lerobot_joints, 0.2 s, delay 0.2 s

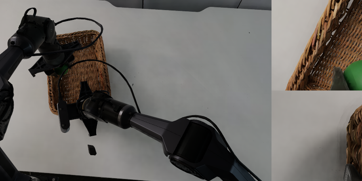R joints 65 138 -107 -6 38 -40, 253 200 76, 21 37 -90, 92 24 31, 12. L joints -6 109 -77 1 62 -48, 362 274 143, -2 1 -100, 66 -75 -2, 43. Camera 8 10 930, 35 3 -93, 8 -100 0
{"right_j1.pos": 65.0, "right_j2.pos": 138.0, "right_j3.pos": -107.2, "right_j4.pos": -6.2, "right_j5.pos": 38.1, "right_j6.pos": -40.4, "right_grip.pos": 12, "left_j1.pos": -5.8, "left_j2.pos": 108.9, "left_j3.pos": -77.1, "left_j4.pos": 1.0, "left_j5.pos": 62.2, "left_j6.pos": -47.9, "left_grip.pos": 43}

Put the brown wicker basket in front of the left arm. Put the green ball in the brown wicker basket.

{"right_j1.pos": 67.4, "right_j2.pos": 145.8, "right_j3.pos": -114.8, "right_j4.pos": -2.6, "right_j5.pos": 37.5, "right_j6.pos": -47.4, "right_grip.pos": 0, "left_j1.pos": -3.1, "left_j2.pos": 114.5, "left_j3.pos": -72.6, "left_j4.pos": 1.2, "left_j5.pos": 52.1, "left_j6.pos": -45.5, "left_grip.pos": 0}
